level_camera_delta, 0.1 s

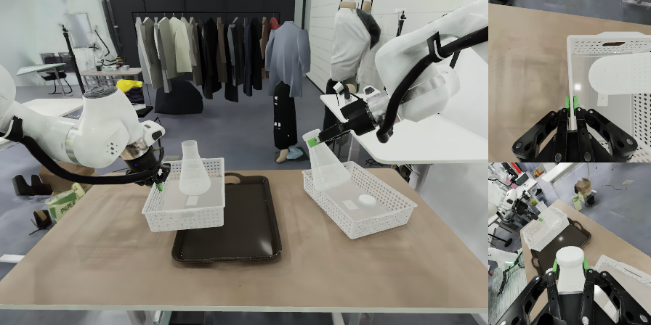R 194 323 713, -80 54 27, 49 32 81, 47. L -285 444 686, 7 94 34, 99 -10 8, 7. Camera 553, -2 47 88, 100 4 0

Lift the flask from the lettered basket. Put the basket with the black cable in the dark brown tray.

R487500495513491512460 L533499499501502501493
